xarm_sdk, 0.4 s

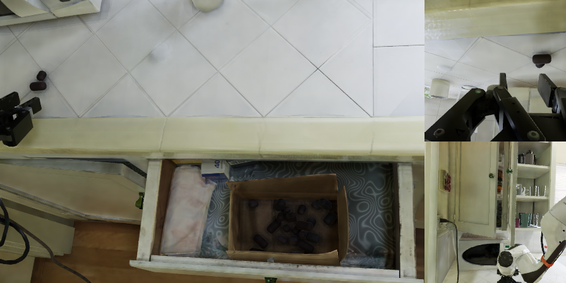R 631 16 76, 52 -53 -67, 66 75 -8, 42. Camera 174 -311 711, 38 11 -92, -35 -90 -26
arm.set_servo_cartesian([631.4, 16.2, 75.8, -173.6, 47.5, 143.2])
arm.set_gripper_position(405)

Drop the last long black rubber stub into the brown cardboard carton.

arm.set_servo_cartesian([676.2, 29.8, 43.1, -174.2, 47.5, 141.2])
arm.set_gripper_position(404)
